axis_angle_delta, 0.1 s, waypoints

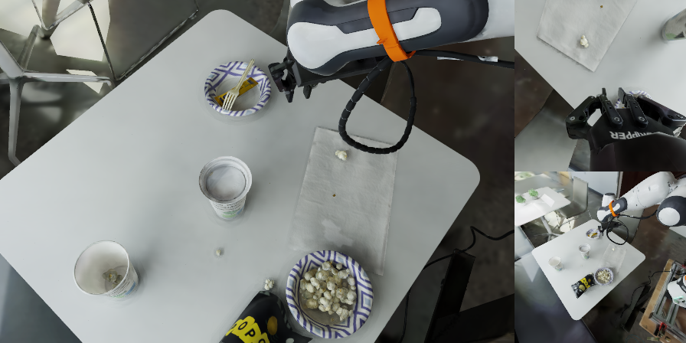R 691 -87 97, 2 7 -100, 67 74 6, 35. Camera 503 401 765, 23 -39 -89, -86 -51 1

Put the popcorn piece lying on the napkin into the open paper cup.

position: -9.9 2.2 -0.1; rotation: -0.13 -0.01 0.99 14.3; gripper: 4.1
